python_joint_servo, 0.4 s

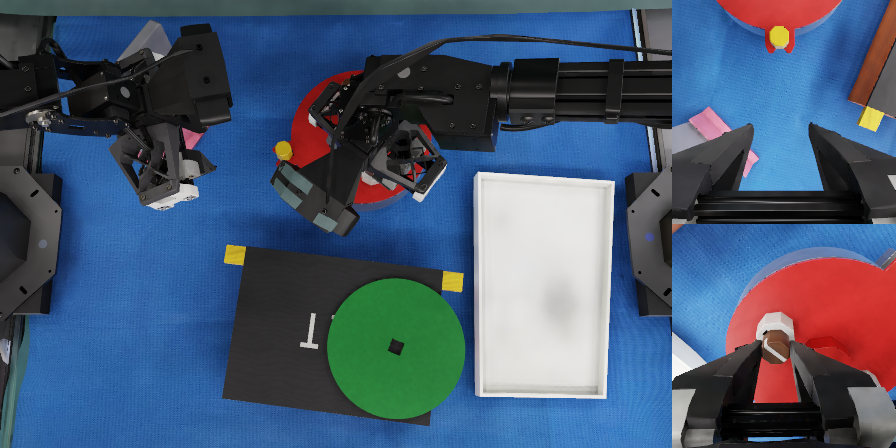R joints -10 21 1 -1 68 -65, 79 -38 116, 0 0 -100, 60 80 0, 19. L joints 15 -20 38 0 43 0, 79 151 175, 10 -37 -92, -97 -25 0, 41. Camera -141 -7 792, 21 2 -98, 1 -100 -2
right.servo_j([-0.178, 0.368, 0.009, -0.013, 1.195, -1.130])
right.gripper.move(0.019)
left.servo_j([0.259, -0.347, 0.668, -0.007, 0.745, -0.002])
left.gripper.move(0.041)

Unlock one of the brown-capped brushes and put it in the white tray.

right.servo_j([-0.179, 0.343, -0.023, -0.010, 1.236, -1.259])
right.gripper.move(0.000)
left.servo_j([0.266, -0.335, 0.673, -0.009, 0.743, 0.007])
